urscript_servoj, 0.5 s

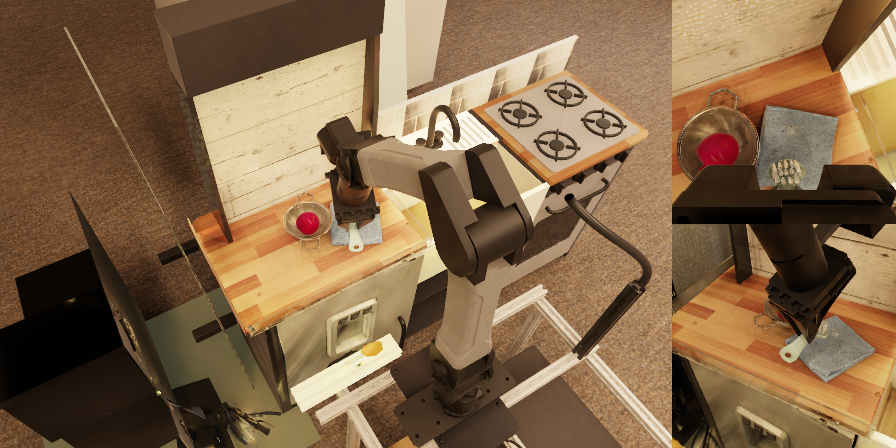R joints -1 98 64 -32 9 17, 352 -18 50, 39 -16 -91, -35 -94 1, 16. Camera -165 321 860, 53 -31 -79, -50 -86 0
servoj([-0.0152, 1.7174, 1.1182, -0.5670, 0.1493, 0.3037])
rq_move(201)

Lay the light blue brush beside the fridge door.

servoj([0.3303, 1.7585, 1.2963, -0.7656, 0.1639, 0.4106])
rq_move(255)
